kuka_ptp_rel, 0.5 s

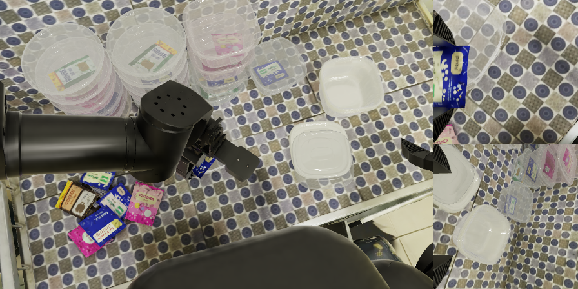R joints 37 -9 -57 -140 -3 43 73, 254 -450 206, 74 29 -61, 37 -93 1, 94. L joints 84 167 62 -110 14 40 -56, 348 -27 96, 0 1 -100, -60 80 1, 75. Camera 138 -1 847, 29 -9 -95, -30 -95 0

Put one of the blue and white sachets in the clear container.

L: PTP_REL {A1 6.30, A2 5.96, A3 6.58, A4 12.46, A5 0.11, A6 7.05, A7 -3.56}
L: GRIP(68.4)
